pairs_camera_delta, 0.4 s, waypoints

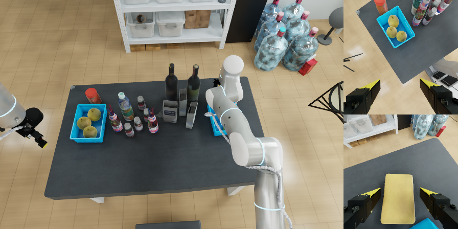R 324 -156 1428, 5 16 99, 95 29 -9, 84. L -582 113 960, -1 50 87, 87 43 -24, 81. Camera 1204, 0 -50 -87

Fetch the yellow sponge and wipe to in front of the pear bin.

R: position x=-4 y=+4 z=+6 rotation rx=-0.2 ry=+0.0 rz=+0.5 grip=-70 | L: position x=+0 y=+0 z=+0 rotation rx=+0.2 ry=+0.0 rz=+0.0 grip=-1
